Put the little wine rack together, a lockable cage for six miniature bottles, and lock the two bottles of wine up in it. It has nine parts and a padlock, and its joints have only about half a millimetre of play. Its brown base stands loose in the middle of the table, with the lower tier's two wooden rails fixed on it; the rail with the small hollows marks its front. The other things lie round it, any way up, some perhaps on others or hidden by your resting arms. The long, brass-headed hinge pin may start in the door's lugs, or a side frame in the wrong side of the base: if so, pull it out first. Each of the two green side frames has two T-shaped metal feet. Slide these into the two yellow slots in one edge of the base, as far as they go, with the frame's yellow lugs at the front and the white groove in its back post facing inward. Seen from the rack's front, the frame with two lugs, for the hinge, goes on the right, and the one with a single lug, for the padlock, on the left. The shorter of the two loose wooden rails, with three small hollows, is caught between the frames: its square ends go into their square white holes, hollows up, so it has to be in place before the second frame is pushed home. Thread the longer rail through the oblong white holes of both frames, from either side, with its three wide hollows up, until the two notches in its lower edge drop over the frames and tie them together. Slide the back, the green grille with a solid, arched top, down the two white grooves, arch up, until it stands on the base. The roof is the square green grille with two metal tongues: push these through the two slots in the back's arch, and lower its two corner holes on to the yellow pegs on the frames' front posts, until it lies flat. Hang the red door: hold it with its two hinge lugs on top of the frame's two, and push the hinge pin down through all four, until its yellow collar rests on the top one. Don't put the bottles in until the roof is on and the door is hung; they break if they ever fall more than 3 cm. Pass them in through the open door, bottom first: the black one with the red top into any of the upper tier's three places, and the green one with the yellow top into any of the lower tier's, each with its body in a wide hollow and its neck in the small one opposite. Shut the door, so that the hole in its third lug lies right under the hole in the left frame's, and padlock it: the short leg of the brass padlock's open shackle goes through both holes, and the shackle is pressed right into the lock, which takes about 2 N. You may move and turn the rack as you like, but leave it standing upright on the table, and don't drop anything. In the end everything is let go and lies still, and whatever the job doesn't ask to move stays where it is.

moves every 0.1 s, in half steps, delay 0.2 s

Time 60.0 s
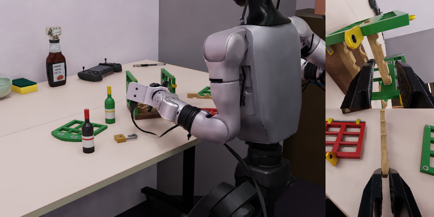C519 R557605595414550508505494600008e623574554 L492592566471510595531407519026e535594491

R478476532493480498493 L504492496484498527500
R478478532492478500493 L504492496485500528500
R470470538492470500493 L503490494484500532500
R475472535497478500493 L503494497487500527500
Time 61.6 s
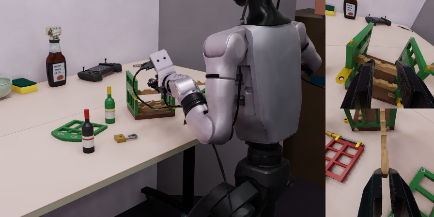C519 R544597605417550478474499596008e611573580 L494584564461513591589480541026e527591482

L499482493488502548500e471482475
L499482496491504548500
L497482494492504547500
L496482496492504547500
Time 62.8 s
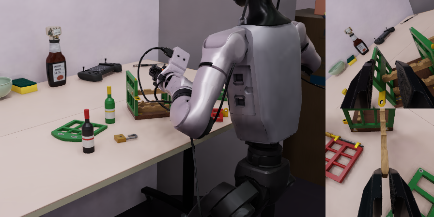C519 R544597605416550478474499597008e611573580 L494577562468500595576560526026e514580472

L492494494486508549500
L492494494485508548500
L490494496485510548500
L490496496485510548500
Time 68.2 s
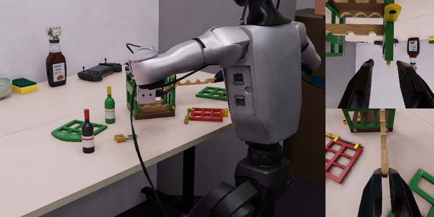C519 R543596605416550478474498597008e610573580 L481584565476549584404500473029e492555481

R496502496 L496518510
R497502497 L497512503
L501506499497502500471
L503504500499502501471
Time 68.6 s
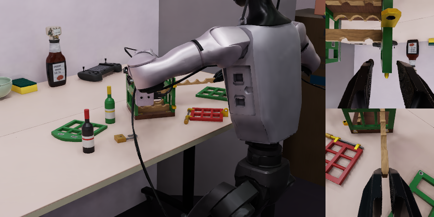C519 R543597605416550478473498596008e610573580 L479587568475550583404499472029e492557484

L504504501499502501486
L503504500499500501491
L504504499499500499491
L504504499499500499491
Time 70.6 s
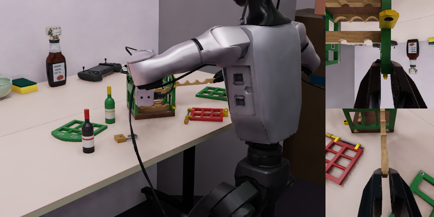C519 R542597605416550478473498596008e610573581 L479587568474550583404497472010e491556484

L510550476482500490491
L512550478482500490491
L512550478482500490491
L512548478483500491491
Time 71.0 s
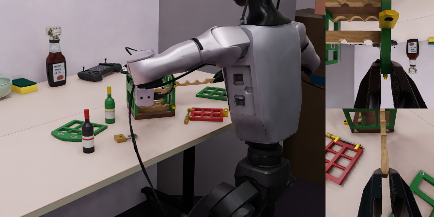C519 R542597605416550478473498596008e610573581 L479587568474550583404498472010e491555484

L512548478483500491491
L512548478483500491491
L512548478482500490491
L512548478482502490491
L512550478482502490491
L512548478482502493491
L512548478482500493491
L512548478482500493491
R497498497 L512548478482500493491
R494498497500500503493 L512548478483502491491
R492500497 L512548478483502491491
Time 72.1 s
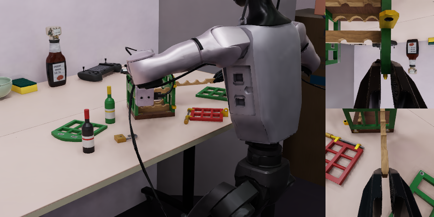C519 R542597605416550478473498596008e610573580 L479587568474550583404498472010e491555484

R492500497 L512548478482500493491
R489500497 L512548478482500493491
R487500496 L512548478482502493491
R489500497 L510548479483502491491
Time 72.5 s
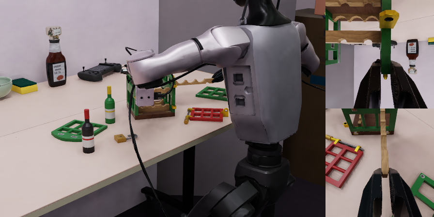C519 R541597604416549478473498596008e609573581 L479587568474550583404498472010e491555484

R494500497 L512548478483502491491
L512548478482500493491
L512548478482500493491
L512548478482500493491
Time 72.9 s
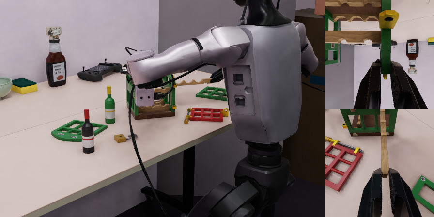C519 R539597604416549478473498596008e608574581 L479587568474550583404498472010e491555484

L512548478482502493491
L510548479483502491491
L512548478483502491491
L512548478482502493491
R496498499 L512548478482500493491
R489496497 L512548478482500493491
R489496497 L512548478482502493491
R486496497 L510548479482502493491
R485496495497498500493 L512548478482502493491
R486496497 L512548478482502493491
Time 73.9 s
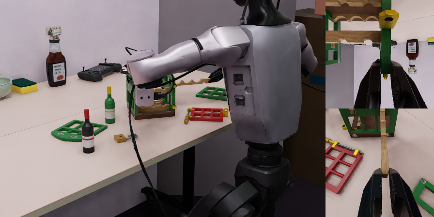C519 R538596604416550478473498596008e608574581 L479587568474550583404498472010e491555484

R486498497 L512548478482500493491
R485498495 L512548478482500493491
R485498495 L512548478483502491491
R485498495 L512548478483502491491
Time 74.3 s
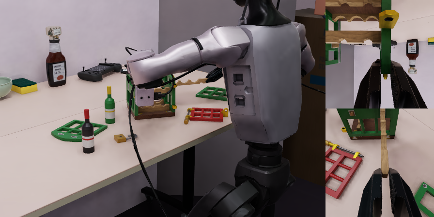C519 R535596603416550477473499596008e606574582 L479587568474550583404498472010e491555484

R485498495 L512548478482502493491
R486498497 L510548479482502493491
R486500497 L512548478482500493491
R485502495 L512548478482500493491
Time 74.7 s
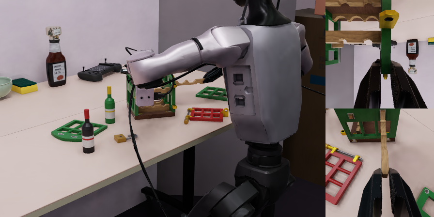C519 R533596602416550477473499596008e605575583 L479587568474550583404498472010e491555484

R487504496 L512548478483502491491
R487504496 L512548478483502491491
R486504494 L512548478482500493491
R487502496 L510548479482502493491
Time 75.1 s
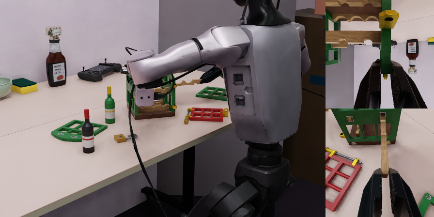C519 R531597602416549477473499596008e603575583 L479587568474550583404498472010e491555484

R487502496 L512548478482502493491
R486502494 L512548478482502493491
R487502496 L512548478482502493491
R486502494 L512548478482500493491
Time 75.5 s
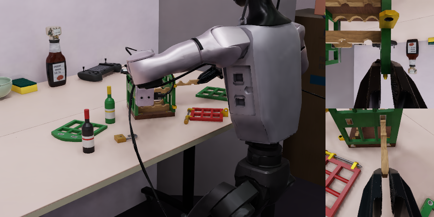C519 R528597601416549477473499596008e601576584 L479587568474550583404498472010e491555484

R486502494 L512548478482500493491
R489502494 L512548478483502491491
R489502494 L512548478483502491491
R486502494 L512548478482502493491
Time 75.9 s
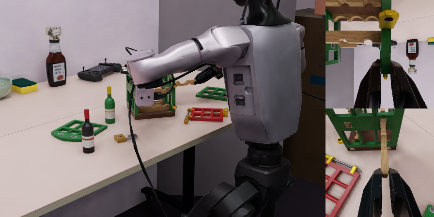C519 R526597600416549477473499596008e600576584 L479587568474550583404498472010e491555484

R486502494 L510548479482502493491
R486502494 L512548478482500493491
R486502494 L512548478482500493491
R486502494 L512548478483502491491
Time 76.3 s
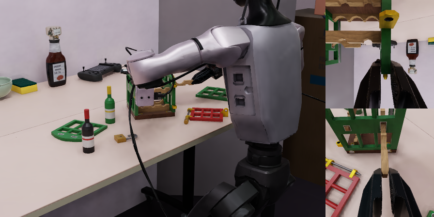C519 R523597600416549477473499596008e598577584 L479587568474550583404498472010e491555484

R486502494 L512548478483502491491
R486502494 L510548479483502491491
R487502496 L510548479482502493491
R486502494 L512548478482500493491
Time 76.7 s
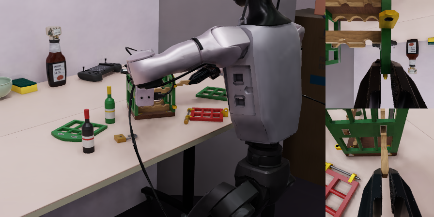C519 R521597599416549477473498596008e596577585 L479587568474550583404498472010e491555484

R485502493 L512548478482500493491
R486502494 L512548478482502493491
R486502494 L512548478482502493491
R486502494 L512548478482502493491
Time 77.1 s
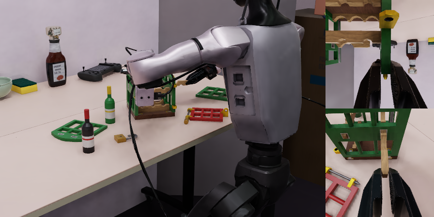C519 R519597598416549477473498596008e594578585 L479587568474550583404498472010e491555484

R489502494 L512548478482502493491
R486500494 L512548478482502493491
R486500494 L512548478482500493491
R486498494 L512548478482500493491
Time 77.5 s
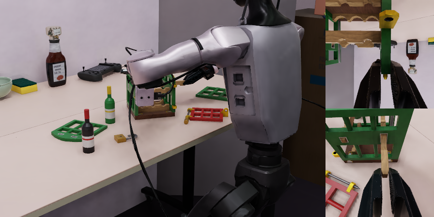C519 R516597598416549477473498596008e592578585 L479587568474550583404498472010e491555484

R493500496 L512548478482502493491
R496500496 L512548478483502491491
R497500497 L512548478482502493491
R497500497 L512548478482502493491
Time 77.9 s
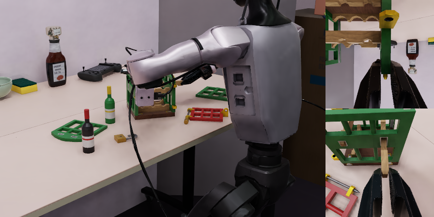C519 R515597597416549477473499596008e591578586 L479587568474550583404498472010e491555484

L512548478482502493491
L512548478482502493491
L512548478482502493491
L512548478482502493491
L512548478482502493491
L512548478482502493491
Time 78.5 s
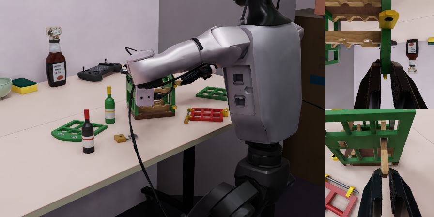C519 R515597597416549477473499596008e591578586 L479587568474550583404498472010e491555484

R499498499 L512548478482500493491
R499500499 L512548478482502493491
R496500499 L512548478482502493491
R492500497 L512548478482502493491
R487500496 L512548478482502493491
R489500497 L512548478482502493491
R489502497 L512548478482502493491
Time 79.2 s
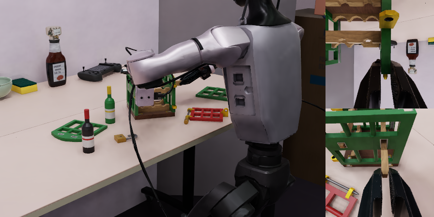C519 R513597597416549477473498596008e590578586 L479587568474550583404498472010e491555484

R487504496 L512548478482502493491
R490502498 L512548478482502493491
R496502499 L512548478482502493491
L512548478482502493491
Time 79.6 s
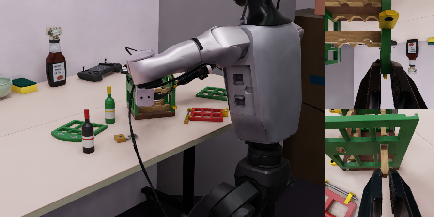C519 R511597596416549477473498596008e588578586 L479587568474550583404498472010e491555484

L512548478482500493491
L512548478482500493491
L512548478482502493491
L512548478483502491491
L512548478483502491491
L512548478482502493491
R494502497 L510548479482502493491
R487500496499500501493 L512548478482502493491
R483502494 L512548478482502493491
R483502494 L512548478482502493491
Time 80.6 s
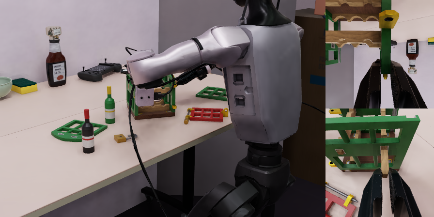C519 R510597596416549477473498596008e587578586 L479587568474550583404498472010e491555484

R483502494 L512548478482502493491
R483504494 L512548478482502493491
R485504495 L512548478482500493491
R487506496500500497493 L512548478482502493491
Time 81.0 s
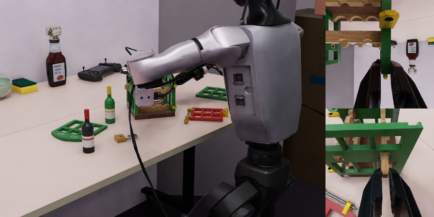C519 R507597595416548477473498596008e585578586 L479587568474550583404498472010e491555484

R489506494 L512548478482502493491
R490506496 L512548478483502491491
R492502494 L512548478482502493491
R493500496 L512548478482502493491
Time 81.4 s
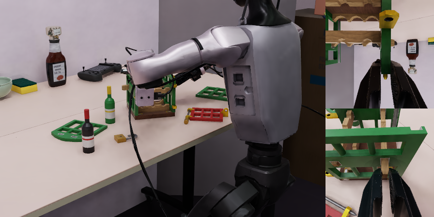C519 R506598595416550477473499596008e583578586 L479587568474550583404498472010e491555484

R494498497 L512548478482502493491
R494498497 L512548478482502493491
R494498497 L512548478482502493491
R494498497 L512548478482502493491
R493498496 L512548478482502493491
R493498496 L512548478482502493491
R499498499501500499493 L513548479482502493491
R504498499501500496493 L512548478482502493491
R504496499502498493493 L512548478482502493491
R504496499502498493493 L513548479482502493491
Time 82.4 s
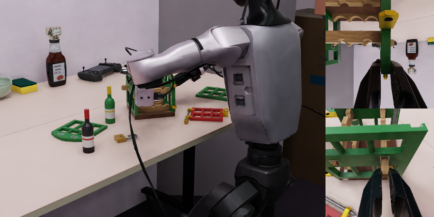C519 R506598595417551477473499596008e583578586 L479587568474550583404498471010e491555484

R504498499 L513548479482502493491
L513548479482502493491
R501500499 L512548478482502493491
R499500499 L512548478482502493491
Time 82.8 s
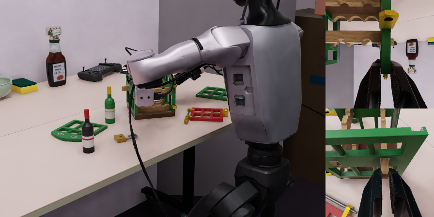C519 R506597595418553478473499596008e582577587 L479587568474550583404498471010e491555484

L513548479482502493491
L512548478482502493491
L512548478482502493491
L513548479482502493491
